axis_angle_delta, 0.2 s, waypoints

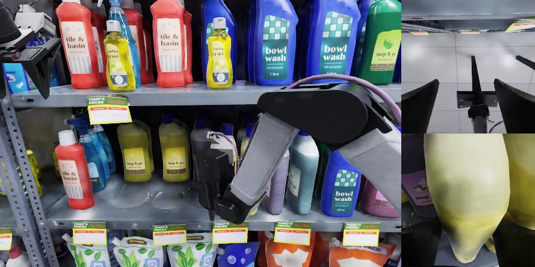R 428 -43 -260, 96 -26 -6, -25 -97 4, 69. L 270 379 24, 48 2 -88, 0 -100 -2, 87. Camera -143 5 76, 94 5 -33, 4 -100 -2

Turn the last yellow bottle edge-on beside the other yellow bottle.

right position: -3.6 2.3 0.1; rotation: 0.49 -0.17 0.85 2.4; gripper: 6.9
left position: 0.0 0.0 0.0; rotation: -0.45 -0.77 -0.44 0.1
